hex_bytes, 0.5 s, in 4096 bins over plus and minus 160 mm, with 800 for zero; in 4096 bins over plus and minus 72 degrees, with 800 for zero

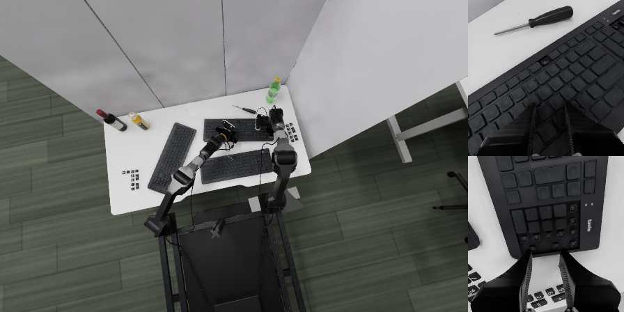R 208 1163 410, 2 100 0, 12 0 99, 30. L -18 1202 407, 38 75 54, 82 0 -58, 32. Camera 1230, 0 98 21, 100 0 0

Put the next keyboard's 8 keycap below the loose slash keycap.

8748C789881A80578FADC7CA80082E7FF7EE800AE1
